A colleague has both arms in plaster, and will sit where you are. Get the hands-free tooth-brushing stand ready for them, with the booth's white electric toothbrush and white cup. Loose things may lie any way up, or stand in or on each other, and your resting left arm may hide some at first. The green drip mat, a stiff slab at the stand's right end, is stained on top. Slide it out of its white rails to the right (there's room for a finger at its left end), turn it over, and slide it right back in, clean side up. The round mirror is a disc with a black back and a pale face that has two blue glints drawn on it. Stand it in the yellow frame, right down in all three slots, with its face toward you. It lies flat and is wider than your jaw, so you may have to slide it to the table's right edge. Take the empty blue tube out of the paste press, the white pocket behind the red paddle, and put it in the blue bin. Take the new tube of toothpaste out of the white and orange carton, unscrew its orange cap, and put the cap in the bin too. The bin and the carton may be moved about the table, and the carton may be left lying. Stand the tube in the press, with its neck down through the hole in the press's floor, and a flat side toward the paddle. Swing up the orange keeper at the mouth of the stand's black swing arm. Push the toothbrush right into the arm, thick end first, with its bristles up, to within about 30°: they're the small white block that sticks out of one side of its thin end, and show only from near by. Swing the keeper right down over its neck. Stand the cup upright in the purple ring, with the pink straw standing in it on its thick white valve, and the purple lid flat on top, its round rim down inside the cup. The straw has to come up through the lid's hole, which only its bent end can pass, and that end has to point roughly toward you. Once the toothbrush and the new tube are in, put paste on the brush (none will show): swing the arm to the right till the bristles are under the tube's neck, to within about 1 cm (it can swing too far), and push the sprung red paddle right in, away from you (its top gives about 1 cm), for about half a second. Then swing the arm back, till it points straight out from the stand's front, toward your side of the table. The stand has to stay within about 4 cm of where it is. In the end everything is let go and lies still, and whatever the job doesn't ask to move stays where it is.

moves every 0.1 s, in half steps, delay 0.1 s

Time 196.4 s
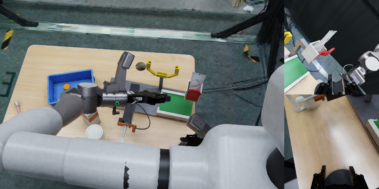C561 R534767345431568525549517586051e650696299 L521716368594529516532433433022e430645300

R509488492493528529495
R510490495494528527495
R512494495494528527494
R512494495494528527500e499510441
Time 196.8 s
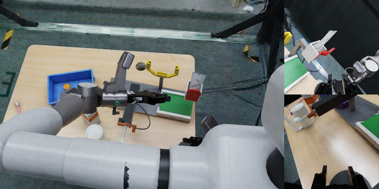C561 R535763345425553539560531574046e652697289 L521716368594529516532433433022e430645300

R512494495492528527495e494510442
R511494493491528529500
R511492493491526529500
R513496491491526529500
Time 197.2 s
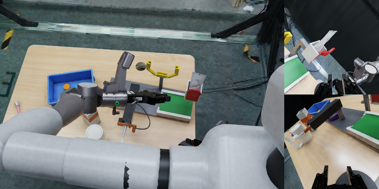C561 R537761346424541551565545561041e652699279 L521716368594529516532433433022e430645300

R512496493489524530495
R513498491486522531495
R519498493488522532494
R519502491486520531500
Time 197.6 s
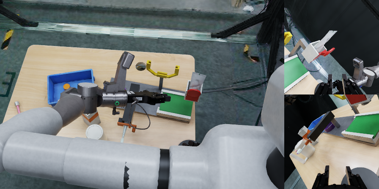C561 R541760345426527562561566544036e649700271 L521716368594529516532433433022e430645300

R522508488482516532500
R526508489482514532500
R531516488480508532500
R534520485478502531500
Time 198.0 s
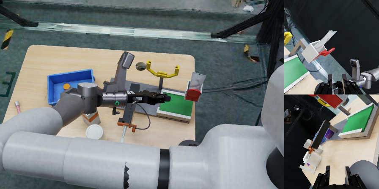C561 R545760343428517567547584529033e648700267 L521716368594529516532433433022e430645300

R538526484479492529495
R541532483479486527495
R543536488481484523500
R543534490481482523500
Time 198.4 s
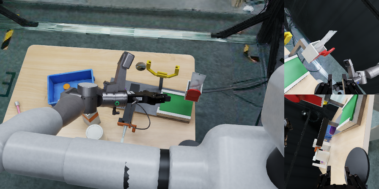C561 R552766338420510559524596517029e649700267 L521716368594529516532433433022e430645300

R540532491481482522500
R535528494484484518500
R525520495489488516500
R515518500493492508500
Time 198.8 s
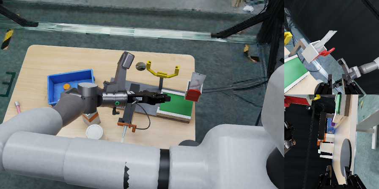C561 R559772335412504547508600506029e648700273 L521716368594529516532433433022e430645300

R508518502494494505500
R502514501496496505500
R502514501496498505500e477510508
R501512498496496505500
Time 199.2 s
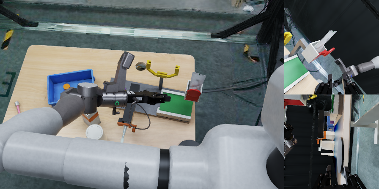C561 R561775334410502544504600502029e646702276 L521716368594529516532433433022e430645300

R503512503
R503512503499498504500
R500506500
hold
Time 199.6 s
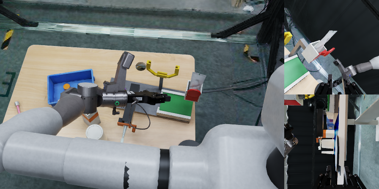C561 R562778334409500542500600500029e641704278 L521716368594529516532433433022e430645300

hold
R496498501
R496498501
hold
hold
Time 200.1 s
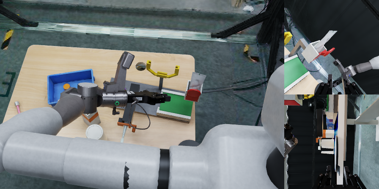C561 R562778334409500541500600500029e640704279 L521716368594529516532433433022e430645300

hold
R486498506
R476498512
R473498513
R480500511
R485502508
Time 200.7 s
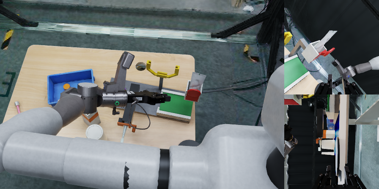C561 R558778336409500541500600500029e638705280 L521716368594529516532433433022e430645300

R486502506
R488502505
R488500505
R488500507
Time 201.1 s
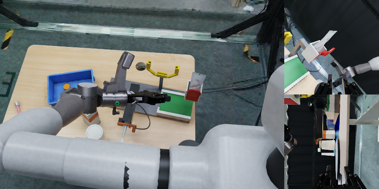C561 R556778337409500541500600500029e637705281 L521716368594529516532433433022e430645300

R490500505
R495500503500500500471
R500502500498500499471
R500502500498500499484
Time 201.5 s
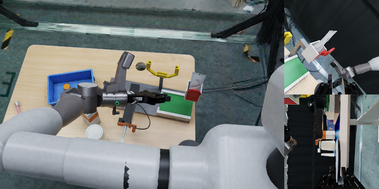C561 R554778338409500541500600500016e636705281 L521716368594529516532433433022e430645300

hold
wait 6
R503470503499500504496 L501500498508506500500
R505440504498498508496 L504498495518510501500
R507424504498498508496 L503498497522510502500
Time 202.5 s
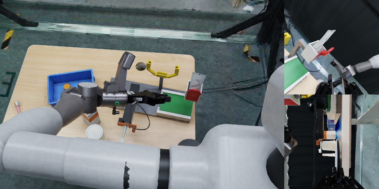C561 R554774338409499541498600499005e639704280 L521716368595528515530436429022e430645300

R505426512494496513496 L504500495524512503500
R503426518491496522496 L504500495525512501500
R501434523492496521496 L503500497523510501500
R502434528492496521496 L502502494522512502500
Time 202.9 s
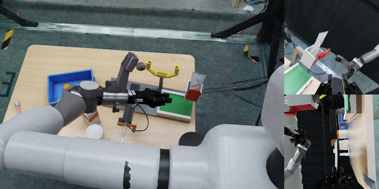C561 R554760340408491539487599492005e647701278 L522715367595527512524450417022e430646301

R504430528491496522496 L502500492522512502500
R503434526494496521496 L504500495520510502500
R502434528494496521496e500500500 L503500497522510502500
R502430530491496522496e498502499 L503500497524512503500
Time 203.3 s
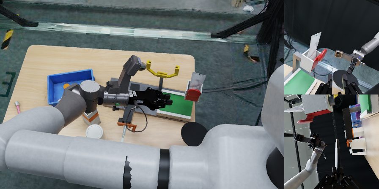C561 R555748344409481537474596486005e650700279 L523715366596527509519463409022e431646301

R500436527491496522496 L503498497522512502500
R500436521491496522496 L502496499522510502500
R501434525492496521496 L502496499524510503500
R499440523492496519496 L502496501522510502500
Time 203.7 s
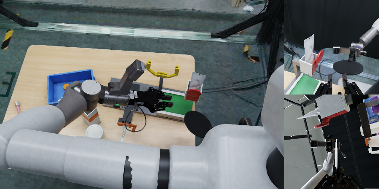C561 R555733350412468535458588477005e650700280 L523716364596529504510481402022e431647302

R501462517497498512496 L501496502515506500500
R502484509 L502496501520508502500
R501496504 L505498497530514503500
L507494496535516502500
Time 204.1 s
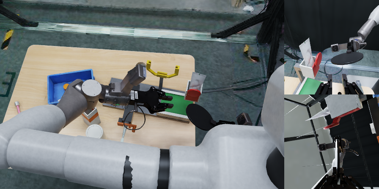C561 R555727352414463535453584473005e650700280 L524715363595530502503497400022e431648303

L505496497534516504500
L505496497534516504500
L507494498535516502500
L507494498535516502500
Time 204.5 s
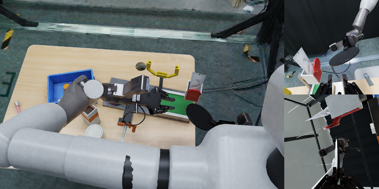C561 R555727352414463535453584474005e650700280 L525715362595532498492519402022e431648303

L504494499535516502500
L505494497535516502500
L505494497536516504500
L507494498536518504500
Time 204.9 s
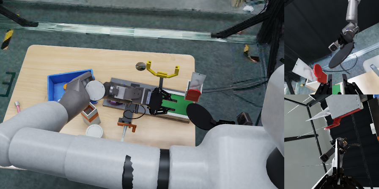C561 R555727352414463535453584474005e650700281 L526715360593536495478545414022e431649304

L507492498535518502500e502510494
L507492498535516502500e500510494
L506496493533516501500
L507496492533516501500
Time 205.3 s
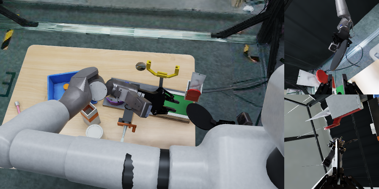C561 R555727352414463535453584474005e650700281 L527715360591540493467563429022e432650303

L506494495535516502500
L506494493535516502500
L506494495534516504500
L506494493532516503505
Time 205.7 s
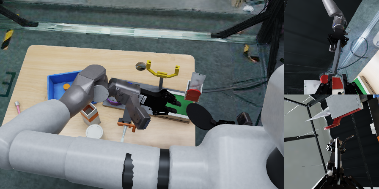C561 R555727352414463535453584474005e650700281 L528715358589544492458577452022e431650303

L506494493533516501505
L503496497518510501500
L500496500
hold
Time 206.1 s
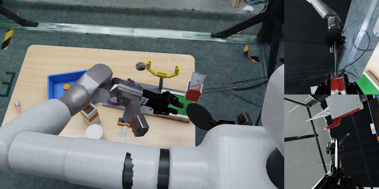C561 R555727352414463535453584474005e650700281 L530714357588547492452584473026e431650302

hold
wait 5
L517510499
L532516497
L531514493
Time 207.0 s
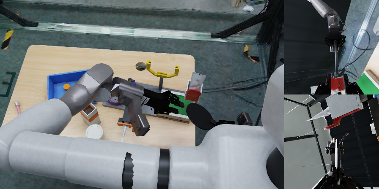C561 R555727352414463535453584474005e650700281 L531715358588548493452584474026e432650303

L524516490
L522518490
L520516487
L518514489
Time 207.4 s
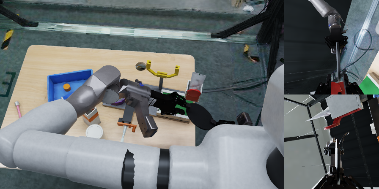C561 R555727352414463535453584474005e650700281 L536716358588548493452584474026e433653304

L515514490
L514512489
L511512491
L513514491
